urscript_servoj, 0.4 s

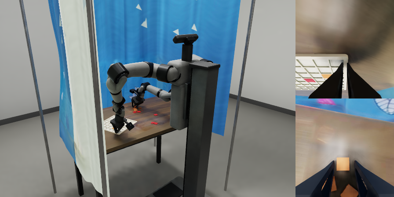R joints -2 -19 -6 -88 -15 63 2, 580 -60 12, 57 4 -82, 8 -100 1, 40. L joints -3 103 -41 -138 -69 -10 -39, 275 313 17, 24 9 -97, -35 94 0, 7. Camera -852 983 719, 72 -60 -34, -64 -77 0
servoj([-0.0366, -0.3262, -0.1026, -1.5429, -0.2617, 1.0991, 0.0396]) # right
rq_move(142) # right
servoj([-0.0593, 1.8010, -0.7110, -2.4040, -1.2085, -0.1724, -0.6739]) # left
rq_move(235) # left

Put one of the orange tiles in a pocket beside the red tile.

servoj([-0.0372, -0.3257, -0.1055, -1.5415, -0.2657, 1.0997, 0.0414]) # right
rq_move(204) # right
rq_move(249) # left
